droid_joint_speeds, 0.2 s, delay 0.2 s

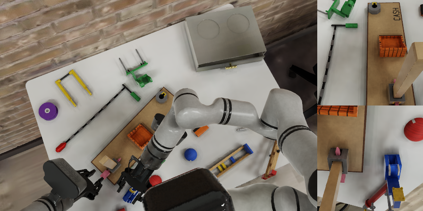R joints 42 114 -122 -92 -102 -76 299, 143 104 132, -34 62 -71, -86 -50 -3, 44. L joints 7 -98 87 128 116 95 -138, 220 175 124, 22 -46 -86, -91 -42 -1, 25. Camera 116 27 990, 25 -11 -96, -39 -92 0

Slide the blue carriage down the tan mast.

[-0.04, -0.02, -0.28, 0.75, 0.27, 0.33, -0.76, 0.28, 0.00, 0.00, 0.00, 0.00, 0.00, 0.00, 0.00, 0.60]
